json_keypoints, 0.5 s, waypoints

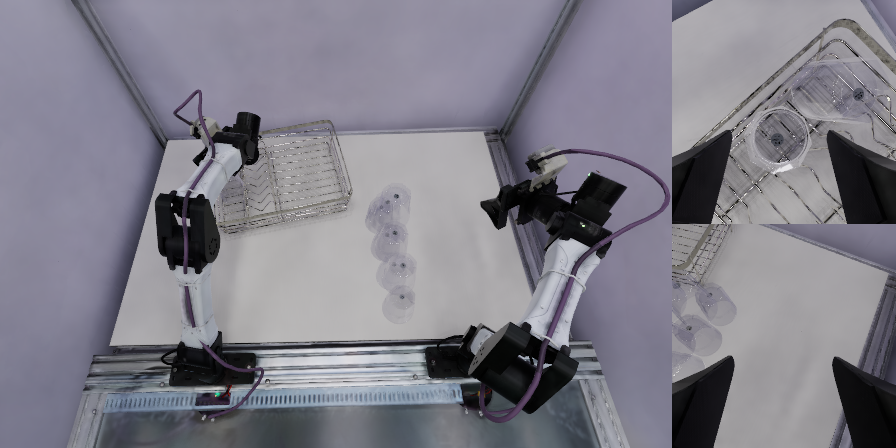R 298 -365 279, 85 41 -34, 43 -90 0, 90. L 516 318 144, 44 69 -57, 85 -52 1, 85. Camera -156 -6 947, 51 1 -86, -3 -100 -2
{"right": {"points": [196.4, -414.0, 320.1, 274.5, -316.0, 279.0, 321.9, -414.9, 279.5]}, "left": {"points": [463.6, 234.8, 212.6, 560.5, 290.8, 144.7, 471.6, 345.6, 143.4]}}

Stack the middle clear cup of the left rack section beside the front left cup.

{"right": {"points": [196.4, -414.0, 320.1, 274.4, -315.9, 278.9, 322.0, -414.8, 279.5]}, "left": {"points": [462.4, 236.7, 175.1, 558.8, 291.7, 105.8, 470.5, 347.2, 105.6]}}
